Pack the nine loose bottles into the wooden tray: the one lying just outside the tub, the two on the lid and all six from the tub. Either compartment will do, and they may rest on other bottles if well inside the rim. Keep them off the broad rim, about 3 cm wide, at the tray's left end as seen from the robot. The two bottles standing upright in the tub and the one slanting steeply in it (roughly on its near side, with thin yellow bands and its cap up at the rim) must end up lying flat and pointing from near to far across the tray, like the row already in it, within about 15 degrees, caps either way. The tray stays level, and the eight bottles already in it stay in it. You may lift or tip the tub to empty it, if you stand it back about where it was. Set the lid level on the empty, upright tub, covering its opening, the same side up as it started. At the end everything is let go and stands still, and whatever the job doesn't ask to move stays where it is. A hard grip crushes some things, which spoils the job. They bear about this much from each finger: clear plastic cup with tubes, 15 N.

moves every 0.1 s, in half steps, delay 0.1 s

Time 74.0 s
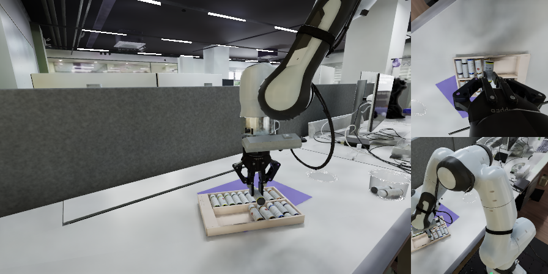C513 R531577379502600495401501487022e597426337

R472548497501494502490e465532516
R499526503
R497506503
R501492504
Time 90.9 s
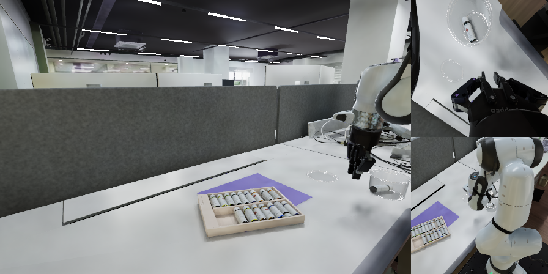C513 R631573407501599516483516403030e640419332

R617496537504462499500
R604498533504466499500
R571498525502474499500
R554498518500482500500
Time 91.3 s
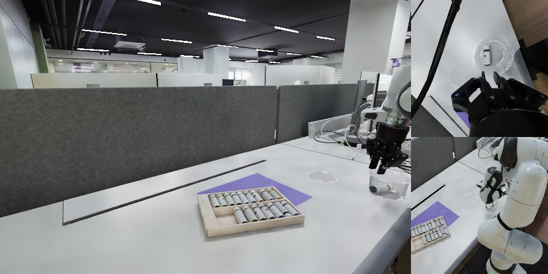C513 R654572413499598519508519402030e655423330

R520500508500490500500
R506500506
R494500502
hold
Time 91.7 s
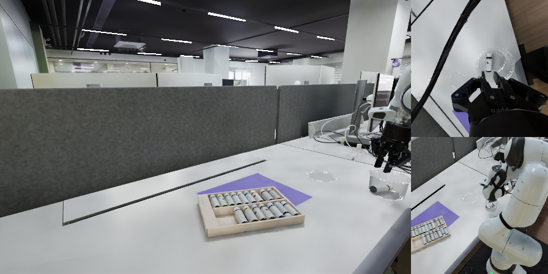C513 R656572415498598519512519403030e659424329

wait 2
R512514504500498500494
R523530507503496501494
R524552509503494501500
R517564507503494501500
